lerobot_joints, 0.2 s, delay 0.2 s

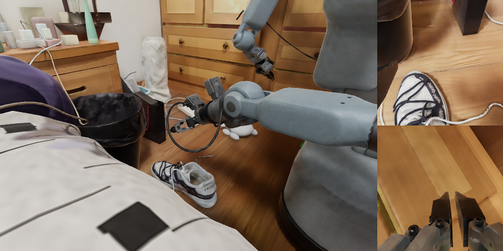R joints 43 67 -138 88 19 9 -67, 304 -446 265, -44 -56 -70, 44 55 -71, 8. L joints 93 -69 -26 -116 -18 28 -5, 415 218 222, 80 -11 -59, -14 -99 0, 101. Camera 8 694 580, 54 -69 -49, -79 -62 0
{"right_j1.pos": 42.9, "right_j2.pos": 67.3, "right_j3.pos": -138.4, "right_j4.pos": 88.3, "right_j5.pos": 18.8, "right_j6.pos": 9.2, "right_j7.pos": -66.6, "right_grip.pos": 7, "left_j1.pos": 93.0, "left_j2.pos": -69.3, "left_j3.pos": -25.9, "left_j4.pos": -115.5, "left_j5.pos": -17.9, "left_j6.pos": 27.7, "left_j7.pos": -5.4, "left_grip.pos": 100}

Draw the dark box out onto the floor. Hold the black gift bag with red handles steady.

{"right_j1.pos": 43.9, "right_j2.pos": 66.7, "right_j3.pos": -133.3, "right_j4.pos": 89.1, "right_j5.pos": 24.9, "right_j6.pos": 3.2, "right_j7.pos": -63.9, "right_grip.pos": 80, "left_j1.pos": 92.9, "left_j2.pos": -68.8, "left_j3.pos": -25.5, "left_j4.pos": -115.5, "left_j5.pos": -18.2, "left_j6.pos": 27.6, "left_j7.pos": -5.7, "left_grip.pos": 100}
